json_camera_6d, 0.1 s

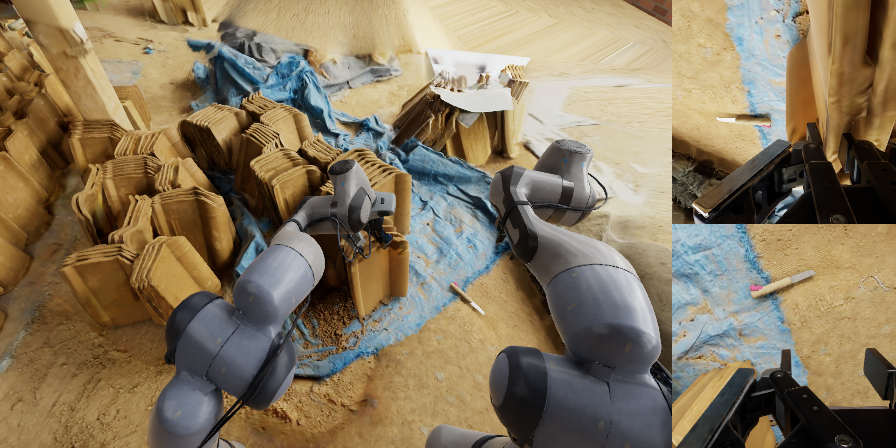R 481 70 903, 1 66 75, 30 71 -63, 60. L 149 62 1015, 39 59 71, -52 -49 70, 17. Camera 1113, -1 -66 -75
{"right": {"position": [0.481, 0.070, 0.903], "rotation": [0.955, -0.229, 0.191, 0.298, 0.714, -0.633], "gripper": 0.060}, "left": {"position": [0.149, 0.062, 1.015], "rotation": [-0.758, 0.643, -0.111, -0.521, -0.495, 0.695], "gripper": 0.017}}

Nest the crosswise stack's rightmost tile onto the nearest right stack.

{"right": {"position": [0.481, 0.070, 0.903], "rotation": [0.954, -0.231, 0.191, 0.299, 0.714, -0.633], "gripper": 0.060}, "left": {"position": [0.140, 0.057, 1.010], "rotation": [-0.770, 0.623, -0.134, -0.521, -0.494, 0.696], "gripper": 0.017}}
